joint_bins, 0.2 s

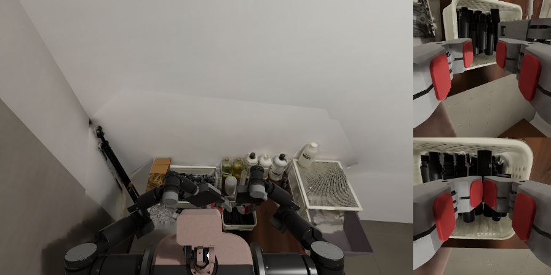R joints -42 98 -145 103 47 -129 -101, 351 -224 89, 0 0 -100, 0 -100 0, 12. L joints -138 -115 151 -91 -42 94 -89, 326 -106 172, 1 -56 -83, -2 -83 56, 40. Camera -126 -27 1223, 69 2 -73, 0 -100 -2

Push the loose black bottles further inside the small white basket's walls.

128 128 128 127 128 128 128 28 128 128 128 128 128 128 128 91
